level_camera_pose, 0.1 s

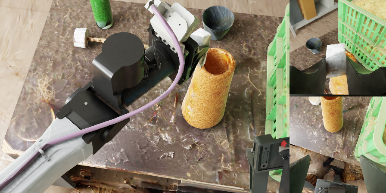R 189 500 152, -13 50 85, 99 0 16, 87. L 81 515 358, 75 6 66, 66 0 -75, 30. Camera 868, -3 90 44, 100 3 0
R547625288487550585599500516087 L520629339575506566566500425030

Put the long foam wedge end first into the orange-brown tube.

L528628343572504569569499428000
